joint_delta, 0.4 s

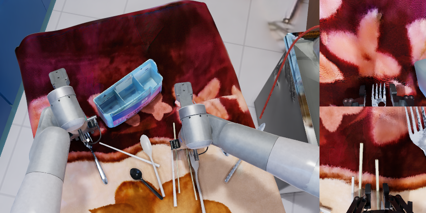R joints 51 16 -81 -64 126 34 -63, 442 -57 24, 11 1 -99, -1 -100 -1, 18. L joints -47 13 46 -40 -98 54 55, 529 213 26, 11 3 -99, 25 -97 0, 37. Camera 177 63 1097, 34 -6 -94, -18 -98 0

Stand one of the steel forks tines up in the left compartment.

R498493497512494500507499 L487504546514475484479499
